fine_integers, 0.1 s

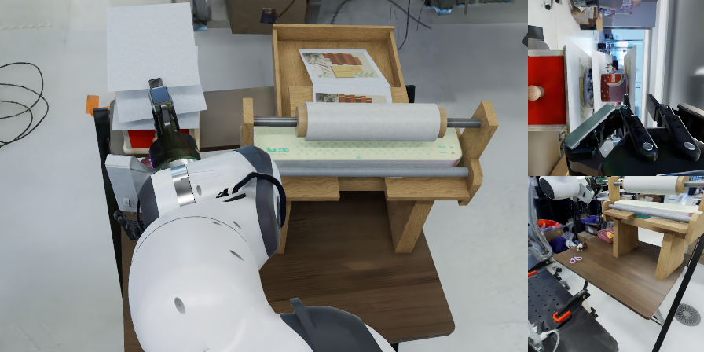R 784 298 340, 97 25 -2, 1 2 100, 31. Camera 136 190 1093, 54 -7 -84, -4 -100 6
78379,29773,33982,10732,14134,13725,3052

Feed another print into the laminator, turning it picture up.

79505,30495,33588,10840,14163,13883,3039
